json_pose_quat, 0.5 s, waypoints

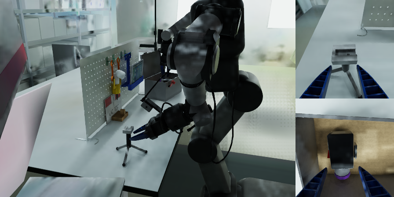R 330 -507 117, 1 0 -100, 18 98 0, 63. L 256 343 98, 86 6 -50, 7 -100 1, 49. Camera -49 1175 575, 27 -90 -34, -96 -29 0
{"right": {"position": [0.330, -0.507, 0.117], "rotation": [0.005, 0.090, 0.996, 0.001], "gripper": 0.063}, "left": {"position": [0.256, 0.343, 0.098], "rotation": [0.015, -0.867, -0.033, -0.498], "gripper": 0.049}}

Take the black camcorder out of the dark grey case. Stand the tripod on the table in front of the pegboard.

{"right": {"position": [0.327, -0.507, 0.074], "rotation": [0.000, 0.092, 0.996, 0.002]}, "left": {"position": [0.279, 0.343, 0.086], "rotation": [0.013, -0.866, -0.031, -0.499], "gripper": 0.050}}
